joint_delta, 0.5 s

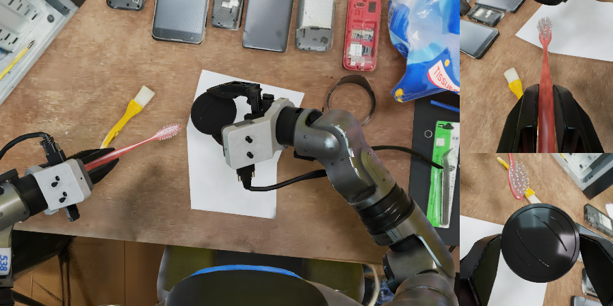R joints -25 -18 28 -10 -19 6 54, 241 52 85, 19 84 -50, 88 8 46, 61. L joints 24 56 20 -12 -21 -12 -59, 183 196 87, 42 -72 -55, -91 -36 -21, 11. Camera 168 3 878, 3 4 -100, 0 -100 -4

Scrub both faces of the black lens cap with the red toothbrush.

R475531494525538572540459 L504475502517564431526489
